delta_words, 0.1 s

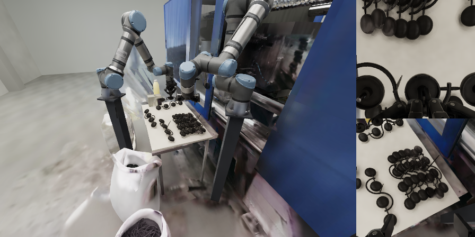R 65 397 818, 8 84 54, 99 -1 -12, 88. L -76 546 1307, 2 100 1, -93 3 -36, 7. Camera 745, 0 53 85, 100 0 0

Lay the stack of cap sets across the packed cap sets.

R right 0 L up 2 away 1 tipaway 0 close 7
